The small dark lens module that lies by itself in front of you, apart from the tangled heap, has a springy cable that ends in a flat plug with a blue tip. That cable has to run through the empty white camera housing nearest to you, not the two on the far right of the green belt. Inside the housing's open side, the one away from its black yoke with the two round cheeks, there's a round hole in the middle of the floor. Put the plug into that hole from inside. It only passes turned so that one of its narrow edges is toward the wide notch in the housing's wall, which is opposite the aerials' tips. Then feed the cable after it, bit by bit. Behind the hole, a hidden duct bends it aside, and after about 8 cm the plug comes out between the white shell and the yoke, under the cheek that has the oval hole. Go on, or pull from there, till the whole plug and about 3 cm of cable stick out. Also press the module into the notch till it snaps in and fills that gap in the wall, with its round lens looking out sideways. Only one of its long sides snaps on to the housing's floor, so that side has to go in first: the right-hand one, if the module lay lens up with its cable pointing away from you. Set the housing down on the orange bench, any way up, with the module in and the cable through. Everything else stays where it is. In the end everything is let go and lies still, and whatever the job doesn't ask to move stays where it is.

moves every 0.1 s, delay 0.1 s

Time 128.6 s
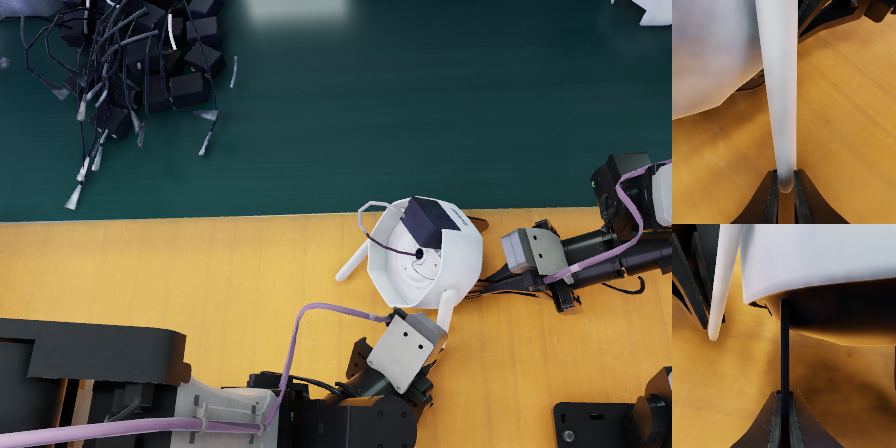C566 R530667298411544487487502599003 L515663278565551556572480434007

R500500498 L501496502
R500500498 L501496502
R500500498 L501496502
R500500498 L501496502
R500500498 L501497502
R500500498 L501497502
R500500498 L501497502
R500500498 L501497502
R500500498 L501497502
R500500498 L501497502
R500500498 L501497502
R501500498 L500497502
R501501498 L500498501
R501501498 L500498501
R501501498 L500498501
R501501498
R501501498 L500499501
R501501498
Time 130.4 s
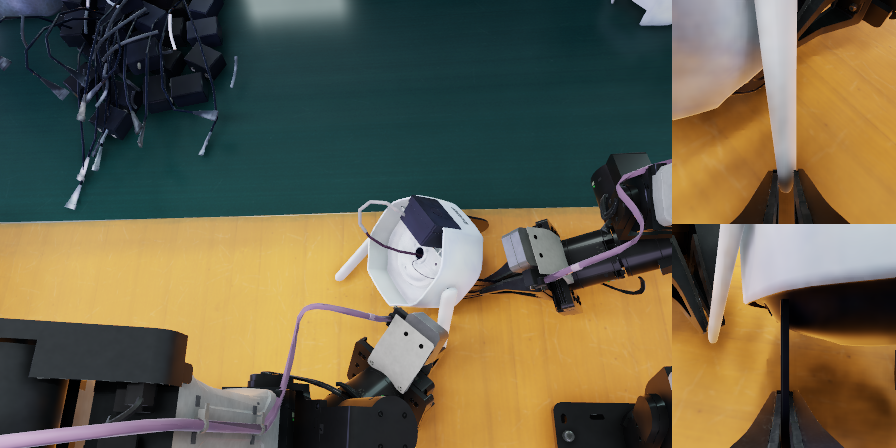C566 R529667298411543487487502599003 L515662278565551556572479434007

L499499502
L493498500498502508500
L486496498496505515500
L479497498496509521500
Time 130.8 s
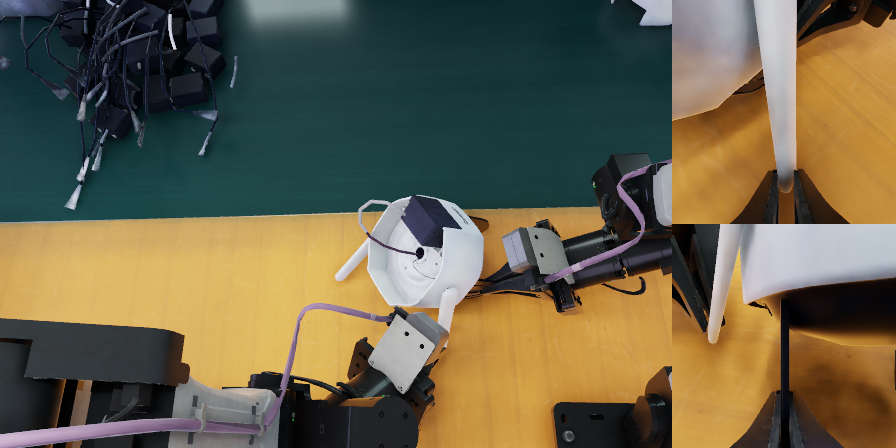C566 R529666298410541488487502599003 L514661278564553555573481434007

R501503499 L475501498496512525500
R503507499501499495498 L472507499500513527500
R503508497500498494498 L470510501503515528500
R503508496500498494498 L469512502506516528500
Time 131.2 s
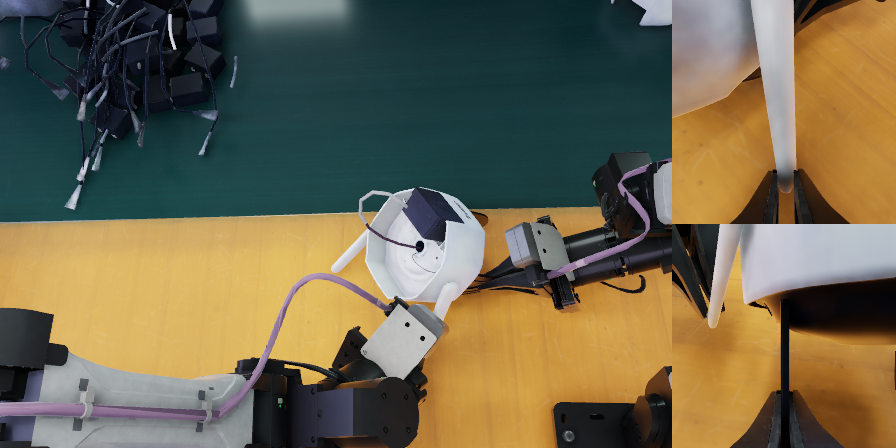C566 R529665299409539488488502599003 L510659278558565549569493428007

R503508495499498495498 L469512504507516527500
R502507495499499495498 L476510502505512521500
R502506495499499496498 L480507503504511518500
R501505496499499497498 L483505503504509515500
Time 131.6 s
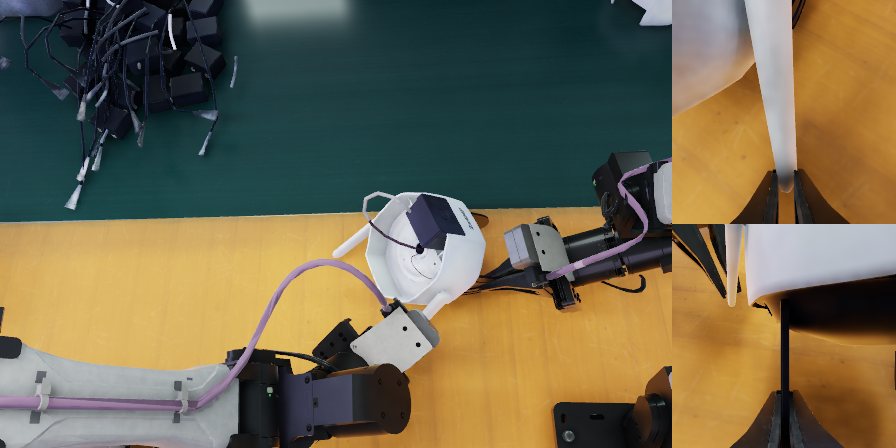C566 R529666299410542488487501599003 L503662279550572548560512421007

R501503496498499497498 L485503504504509513500
R500503496 L490501502502507509500
R500502496 L491500502502506507500
R500501497 L492499503502506506500
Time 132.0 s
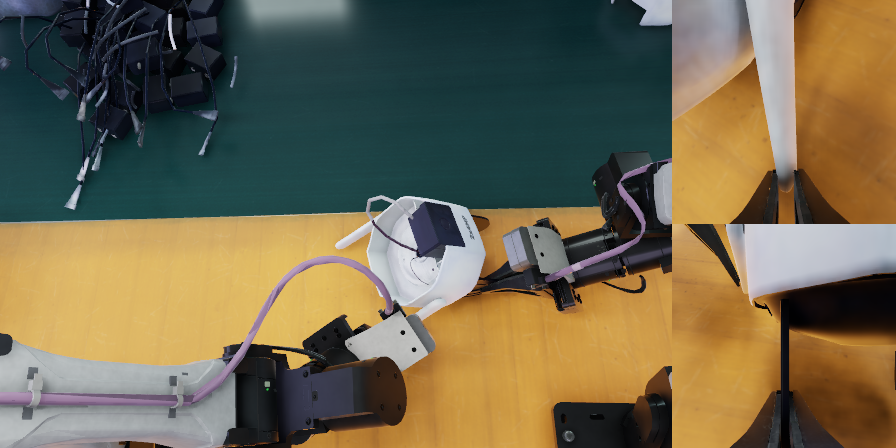C566 R530667299411544488487501599003 L500664280545575549552522418007

R499501497 L491499503503506506500
R499500497 L491499504504506506500
R499500497 L493499502503505504500
R499500497 L496499501501503502500
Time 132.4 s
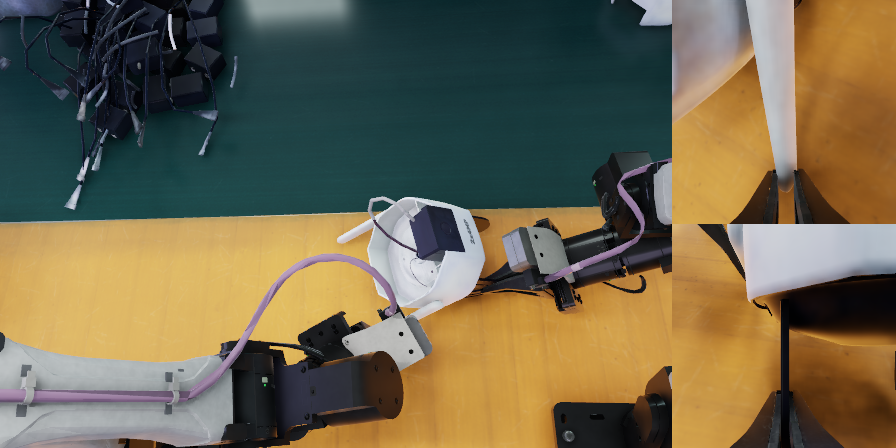C566 R530667299411544487487501599003 L498665281542576549546529416007

R499500498 L498498500
R499500498 L499498499
R499500498 L499497499
R499500498 L499497498
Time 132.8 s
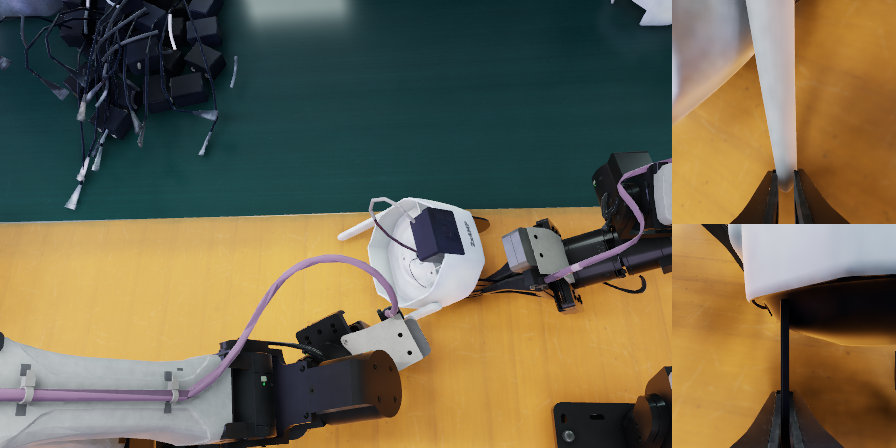C566 R530667298411544487487502599003 L497665281541576550545531416007

R499499498 L500498498
L502498498
L502499498
L502499498
